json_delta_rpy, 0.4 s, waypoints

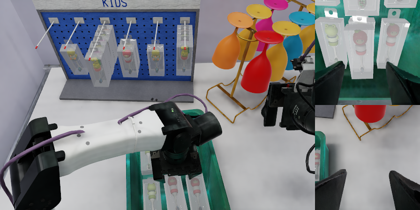R 270 -273 267, 87 4 -49, 4 -100 -1, 65. L 172 -18 115, 24 2 -97, 15 -99 2, 66. Camera -122 -4 751, 65 5 -76, 2 -100 -4

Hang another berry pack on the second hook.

{"right": {"position": {"x": -10.4, "y": -16.4, "z": 6.3}, "rotation": {"roll": -0.5, "pitch": 1.9, "yaw": 2.5}}, "left": {"position": {"x": -6.3, "y": 7.6, "z": -19.1}, "rotation": {"roll": 2.0, "pitch": 0.6, "yaw": 0.2}, "grip": 0.73}}
